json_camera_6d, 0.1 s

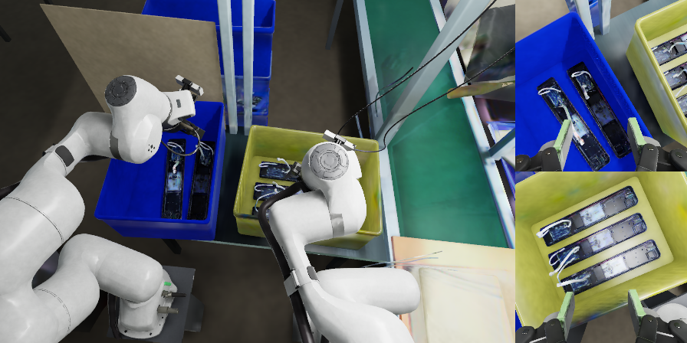R 160 32 886, 10 14 98, 87 47 -16, 59. L -204 -128 957, 20 9 98, 86 46 -22, 60. Camera 1148, 2 -48 -88
{"right": {"position": [0.160, 0.032, 0.886], "rotation": [0.487, -0.870, 0.077, 0.868, 0.472, -0.158], "gripper": 0.059}, "left": {"position": [-0.204, -0.128, 0.957], "rotation": [0.472, -0.881, -0.012, 0.859, 0.463, -0.218], "gripper": 0.060}}

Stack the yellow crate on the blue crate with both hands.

{"right": {"position": [0.151, 0.051, 0.886], "rotation": [0.593, -0.802, 0.077, 0.798, 0.571, -0.195], "gripper": 0.060}, "left": {"position": [-0.155, -0.144, 0.968], "rotation": [0.556, -0.830, -0.042, 0.793, 0.545, -0.274], "gripper": 0.060}}
